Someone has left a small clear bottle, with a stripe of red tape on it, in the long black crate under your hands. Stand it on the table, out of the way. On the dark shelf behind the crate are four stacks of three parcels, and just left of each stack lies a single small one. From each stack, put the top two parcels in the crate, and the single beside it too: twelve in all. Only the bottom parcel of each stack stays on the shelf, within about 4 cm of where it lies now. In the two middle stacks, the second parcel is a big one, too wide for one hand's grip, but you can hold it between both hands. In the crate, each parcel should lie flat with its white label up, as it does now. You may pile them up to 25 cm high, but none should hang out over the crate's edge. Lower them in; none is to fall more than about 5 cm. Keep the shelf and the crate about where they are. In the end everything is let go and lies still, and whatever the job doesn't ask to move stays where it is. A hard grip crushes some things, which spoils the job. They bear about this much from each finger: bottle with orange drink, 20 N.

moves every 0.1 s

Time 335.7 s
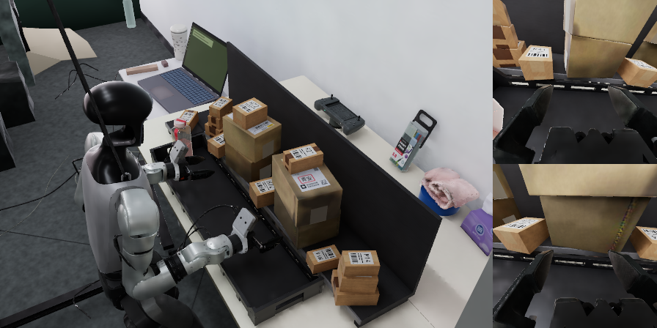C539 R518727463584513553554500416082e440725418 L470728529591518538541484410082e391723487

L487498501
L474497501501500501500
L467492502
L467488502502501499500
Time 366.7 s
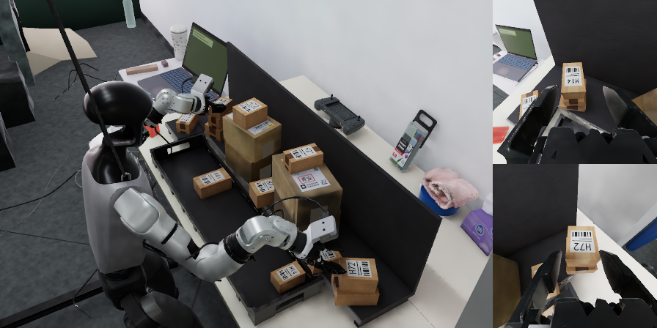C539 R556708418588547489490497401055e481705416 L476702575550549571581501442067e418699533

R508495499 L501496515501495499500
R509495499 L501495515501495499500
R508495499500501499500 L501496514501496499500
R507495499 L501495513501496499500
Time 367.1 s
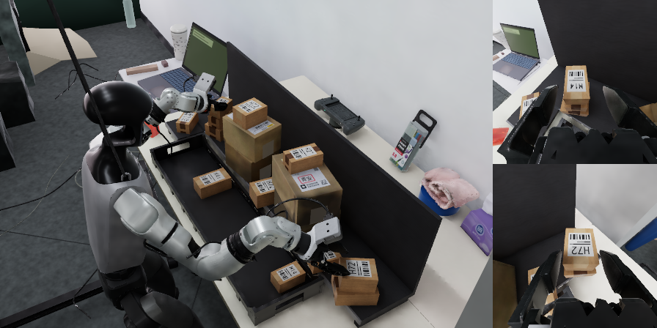C539 R558708417587547488488496401055e482704416 L477703579547549573584501445067e419698533

R507495499 L501495512501496499500
R507495499 L501494512501496499500
R506494500 L500494510500497498500
R504494501 L500494508
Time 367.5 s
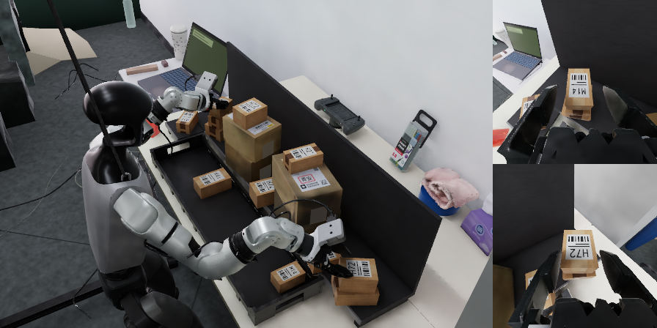C539 R559709416587548488488497401055e482703415 L478703581545550574585501448067e421697533

R503494501 L500494505
R503493501 L500492504
R503493501 L500492503
R503493502 L500492503
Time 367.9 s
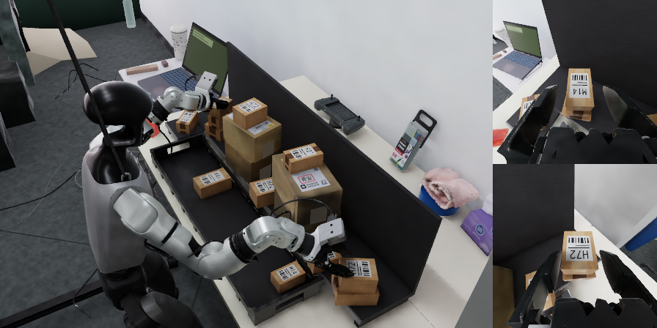C539 R560708416587547488488497401055e483703415 L478703582545550574585501448067e421697533

R502496501 L500492503
R501498500 L499494503
L498496503
L499497502
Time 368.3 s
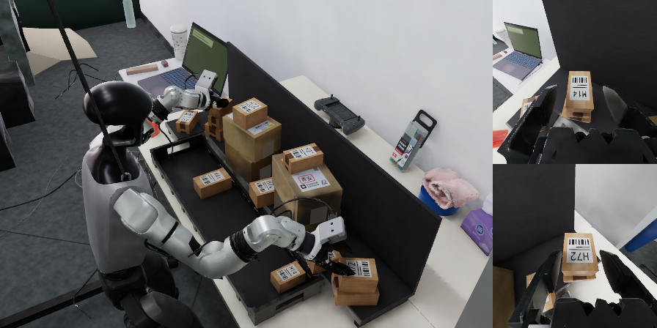C539 R560707417588546488488496401055e483703415 L478702582545549575586500449067e421696534

L499498501
L499498501
hold
hold
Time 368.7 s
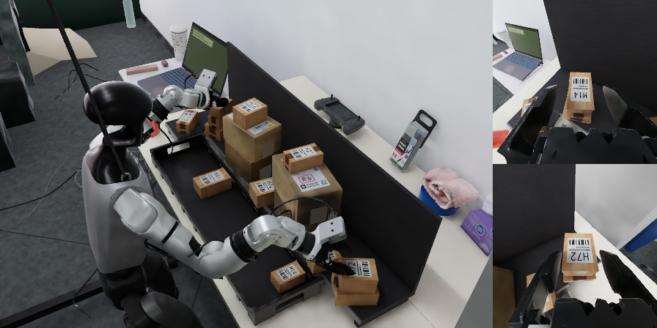C539 R560707417588546488488496401055e483703415 L478701583545549575586500449067e421696534

hold
hold
R501508500500500501526 L501507502
R502515500500500501526 L502513504
R502518500500501500515 L502517505501501501500
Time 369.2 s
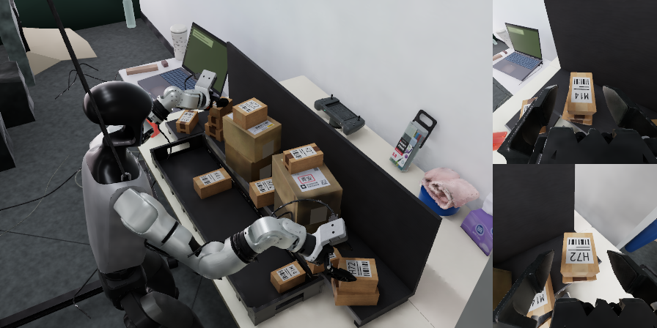C539 R561709416588546487488496401080e483703415 L478703584545548575586500449067e421696534

R501515501 L503514502
R501512501 L503512501
R501512500 L503511501
R500514501 L502512501
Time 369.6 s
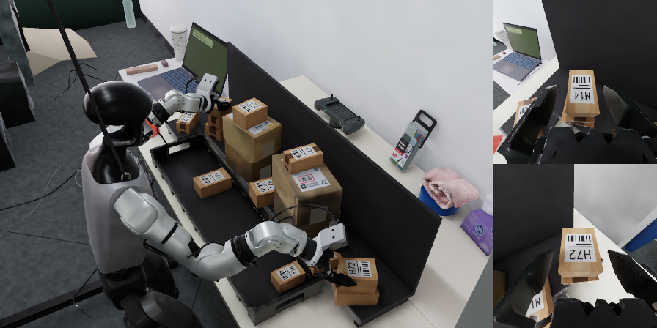C539 R561713416588546487487496401081e482704415 L478706585545548575585501448067e421697533

R500514501 L502512501
R500513501 L502512501
R500512501 L501511502
R500511501 L501510501
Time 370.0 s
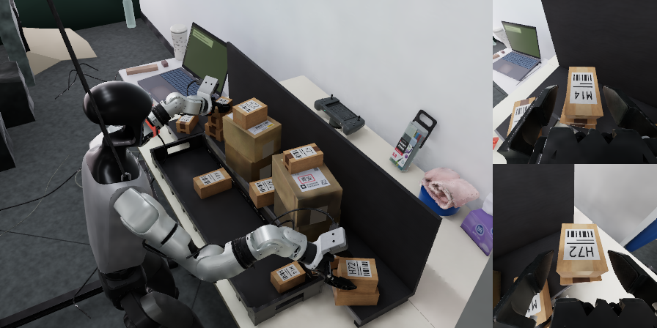C539 R562716416588546487487496401081e481705416 L479709585545548575585501448067e421698533

R500508501 L501507500
R499506501 L501506499
R498505501 L501505499
R498504501 L501504499
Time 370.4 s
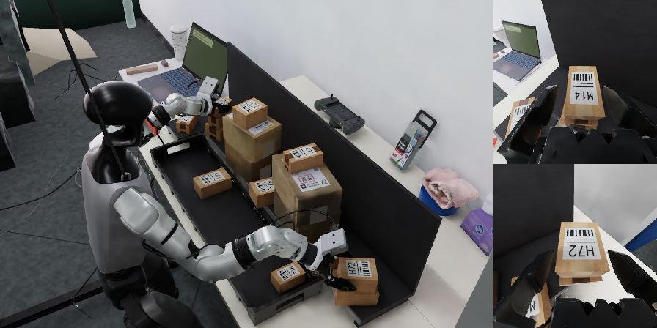C539 R562717416588546487487496401081e481706416 L479709586545548575586501448067e421698533

R499504501 L501504498
R499502501 L501503498
L500503499
L500502499
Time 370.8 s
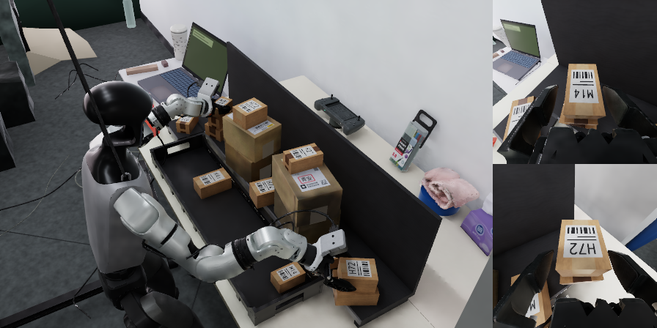C539 R562717416588546487488496401081e481706416 L479710586545548575585501448067e421699533

hold
hold
hold
hold
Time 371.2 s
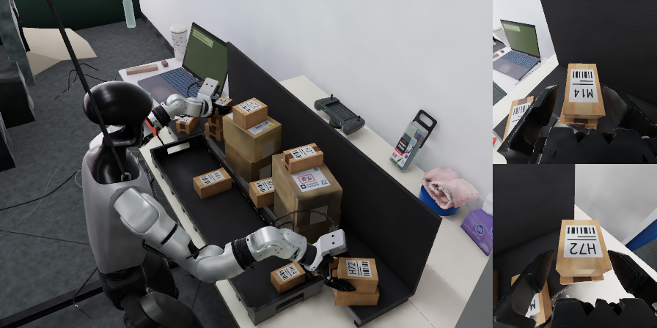C539 R562717416588546487488496401081e481706416 L479710585545548575585501448067e421699533

R500501500500500501469 L500500500500500500466
R500501500500500501469 L500500500500500500466
R500501500500500501481 L500500500500500500480
R500500500500500500491 L500500500500500500491
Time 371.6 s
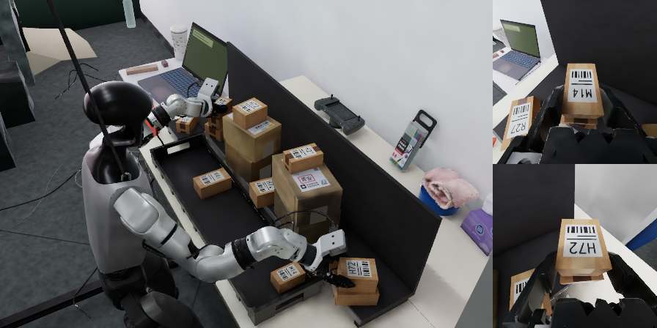C539 R562717416587547487488496401060e481706416 L479710585545548575585501448044e421699533

R500500500500500500491 L500500500500500500491
R500500500500500500491 L500500500500500500491
R500495500 L500496500
R500491500 L500491500
R500483500 L500483500
R501475499 L500476501
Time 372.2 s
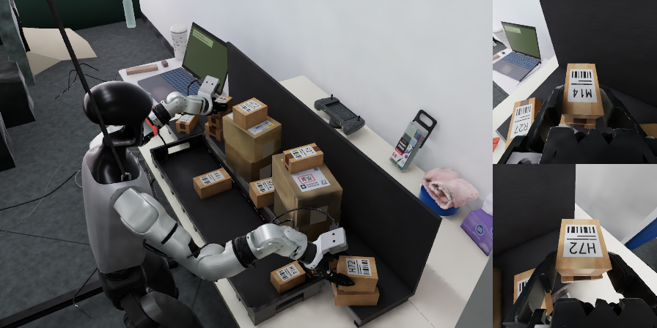C539 R562715417587548487488496401060e482705416 L479707585545548575585502448044e421698533

R501480499 L499482501
R501489499 L499492500
R501495500 L498498501
R501495500 L499497501
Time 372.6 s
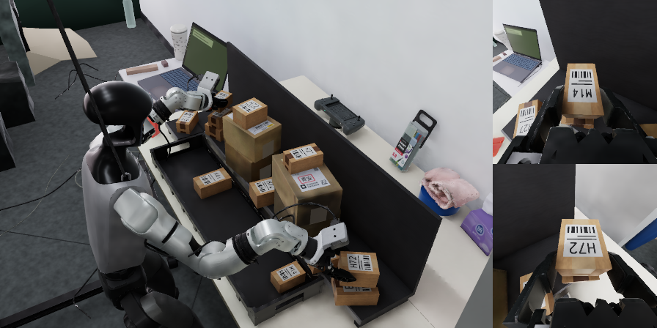C539 R562712417587548487488496401060e483703416 L479704585545548575585502448044e422696534

R501495499 L499497501
R501495499 L499497501
R501496500 L499498500
R501497500
R501498500
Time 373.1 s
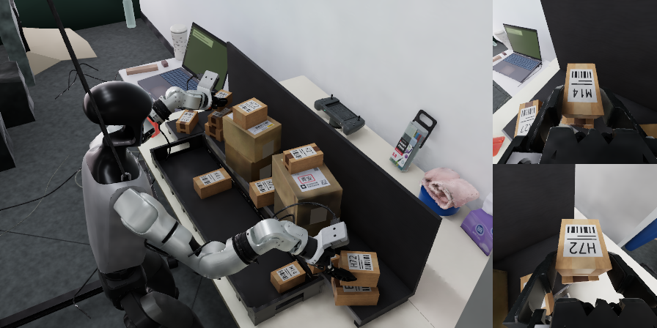C539 R562711416587547487488496401060e483703416 L479704585545548575585501448044e422696534

hold
hold
hold
hold
R487501503500495500490 L495500489
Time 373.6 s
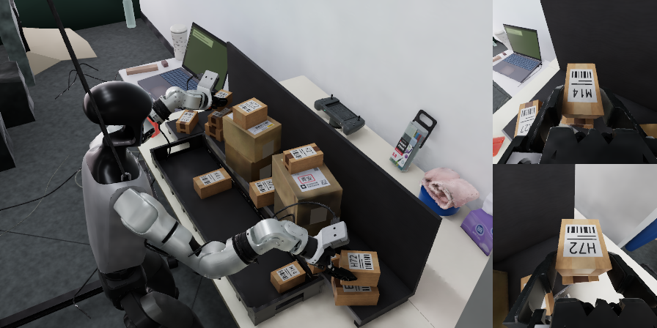C539 R561711417588547488488496401060e482704415 L479704585545548575585501448044e421696533

R473502506500490500490 L490500478
R463502506500485500490 L488499470
R462500507501482500490 L490498468499502498490
R461499506501479500490 L489500468499503498490
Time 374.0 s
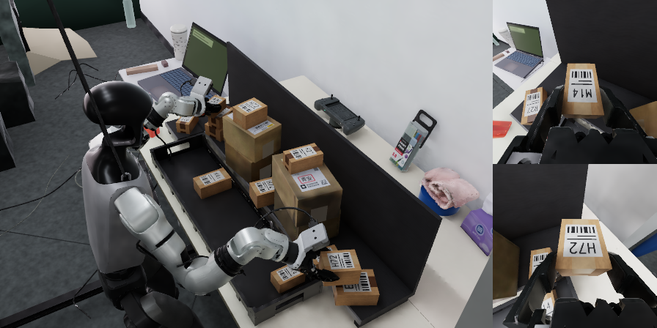C539 R550712418588547502505495400060e474708408 L474704576545548575585502448044e417702532

R461497504501479500490 L488502468500503498490
R461499507501479500490 L489505468500503499490
R462500510502479500490 L490507469500504499490
R463500513501481500490 L491511470500505499490
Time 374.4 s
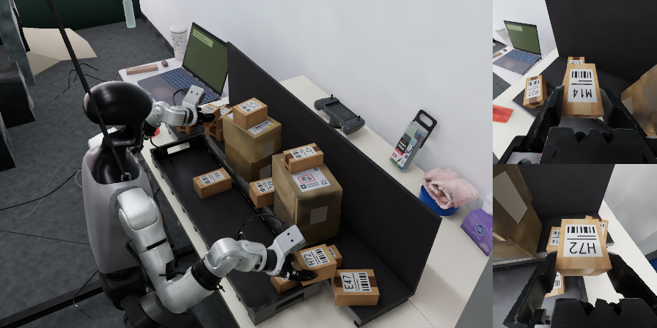C539 R537713421584548525531496405060e464709398 L469707565548548574583501445044e412707528

R465499515502483499490 L491514471500506499490
R468502519501486499490 L494517472499508499490
R470506521501489500490 L495519473499509499490
R473510524501492501490 L497522475499511499490
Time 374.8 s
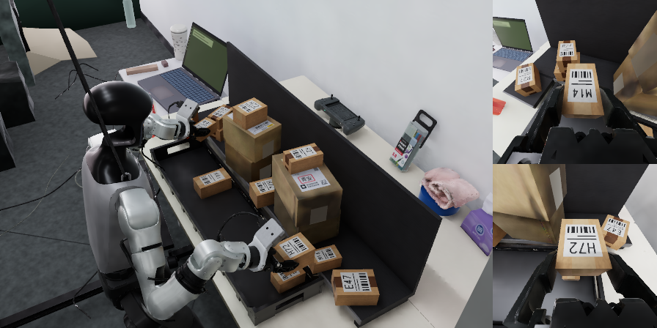C539 R526713429579546540547496412060e457710395 L466713555555549568577501436044e404712524

R475515524501495501490 L498523478500512499490
R477521524e484512506 L500525480501514499490
R479523524e485512507 L502526480501515498490
R482525524500502502490 L503527482501514498490
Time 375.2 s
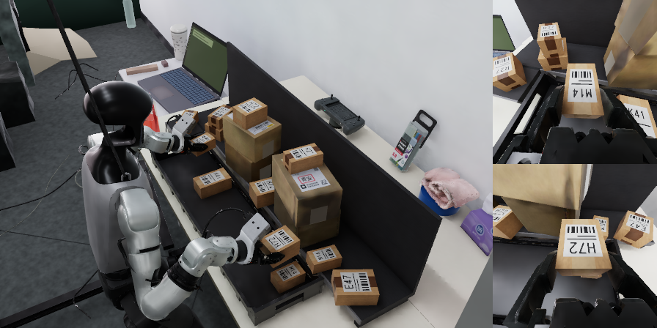C539 R519718439578545544551496414060e453715398 L465723548566549557565501424044e395714518

R484528524500503502490 L503528484500514498490
R491522512499503502490 L502519490500509499490
R493522508499503501490 L502519492500507500490
R494524506499504501490 L502520492500507500490
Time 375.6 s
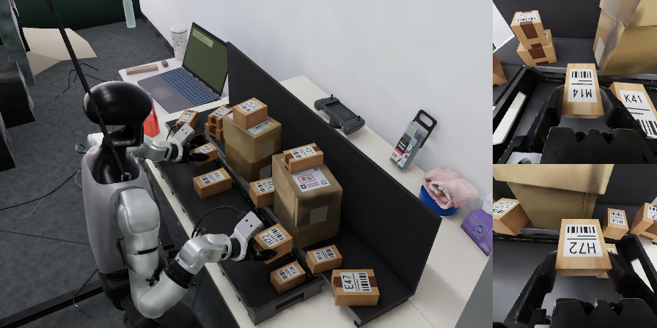C539 R516725445578545542549497413060e449718401 L466729544573548548555500417044e391714516

R494527506499504502490 L500523493500506501490
R496519503499503502490 L499516495500504500490
R497517500499503502490 L500513496
R497517498499503502490 L499514496
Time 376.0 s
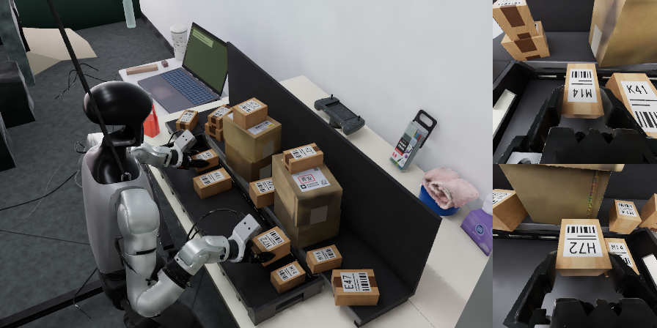C539 R515730448579545541547496412060e447719403 L467734543576547545551500414044e389714514

R497518498499503502490e493498496 L499515496
R497517498499502502490e494498496 L498513497499501501490
R496515498 L498512497
R496515498500502502490 L498512497
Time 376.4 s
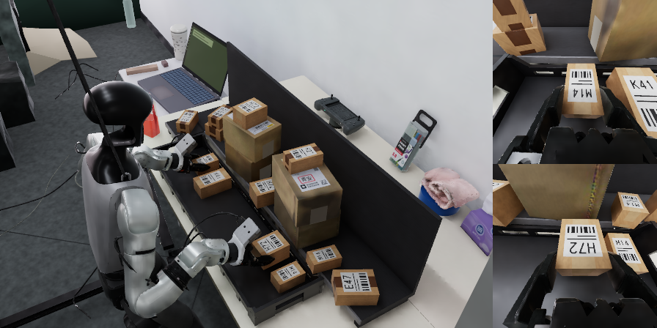C539 R515733448580545539546496411060e446719402 L467737542576547544550500414044e389715513

R497515498500502502490 L498512497
R497514498500502502490 L498511497
R496511497500502502490 L498508497
R496508497 L498506497
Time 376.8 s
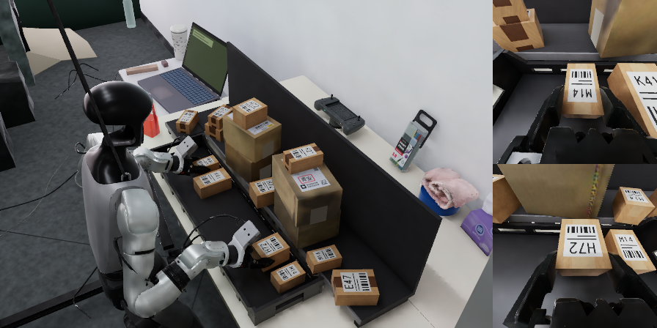C539 R515736448581545539545496411060e445719403 L467739542576547544550500414044e390715513

R496506497 L498505497
R497506497 L497504497
R496506497 L498504497
R496506497 L498504497
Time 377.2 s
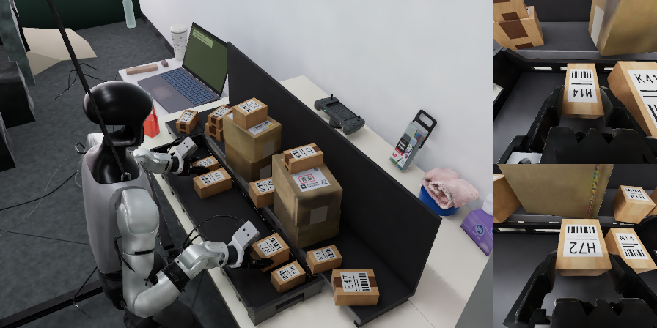C539 R515736448580545538545497411060e444719403 L467740542576548544550500414044e389715512

R497505497 L499502498
R499503498 L499502499
R499502499
hold
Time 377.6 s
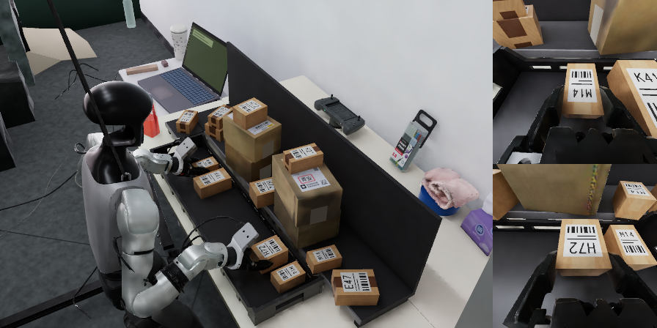C539 R514737447580546538544497410060e444719403 L467740542576548544550500413044e389715512

hold
hold
hold
R500500500500500500514 L499500500500500500514
R500500500500500500513 L500500500500500500513
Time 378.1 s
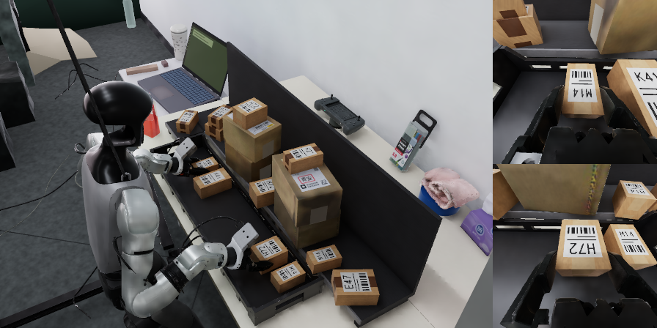C539 R514737447580546538544497410067e444719403 L467740542576548544550500414051e389715512

R500500500500500500509 L500500500500500500508
hold
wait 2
R502491502 L503490502
R504482503 L506481504
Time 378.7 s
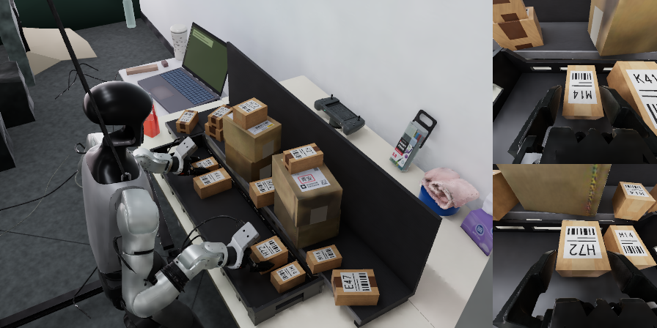C539 R515736448580546538544496410072e445719403 L467739542576548544550500413055e390715513

R510467501502499496500 L508467513499499501500
R514459496504498494500 L509460522499497502500
R522460488504499492500 L507458530498493503500
R526465482505499492500 L505462535497490503500
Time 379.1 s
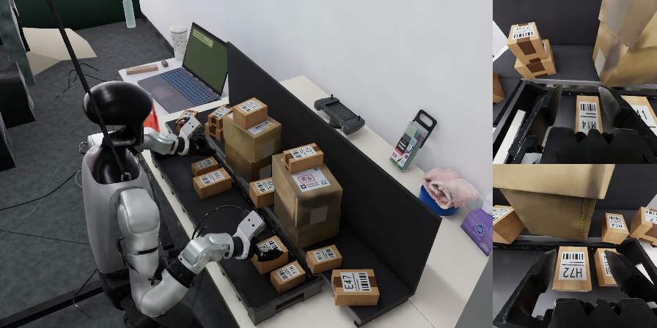C539 R520723446583538541545497411072e450719402 L472723550574547548554501416055e397712521

R526477480504501493500 L502471536496488503500
R525485480504502494500 L501477536497486503500
R520490485503502496500 L500484529497488503500
R524493484502502496500 L500485530498487502500
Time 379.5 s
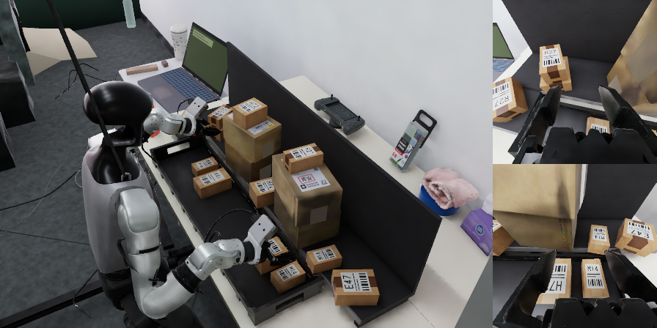C539 R527719440585533542545498411072e453716400 L474714562565550557566500425055e407709527

R526496484502502496500 L501485533499486502500
R522497486501503496500 L501487527499488501500
R522500489500503497500 L501493525500490501500
R523500493500503497500 L501496524500491501500
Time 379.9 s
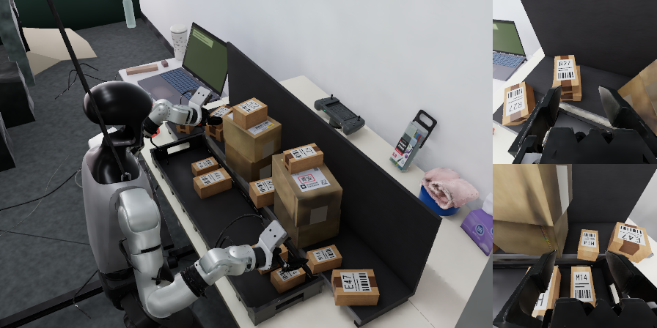C539 R534719437587529540542498409072e455716400 L476711570557551565575499434055e414705530

R523502494500502498500 L502494525501491500500
R515501495 L501495517501494500500
R513500498 L500497515501495500500
R512498501 L501497514501496500500
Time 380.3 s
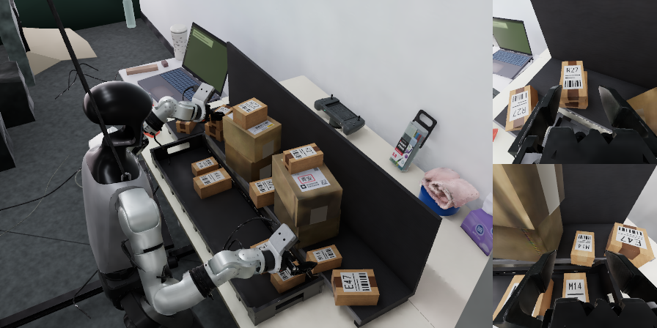C539 R539721436587529539541499409072e458716402 L477711576552551569580500440055e417704531

R513498501 L502497514502496499500
R511498500500501498500 L501497512502497499500
R510498500 L501496512502497499500
R510497501 L502496511
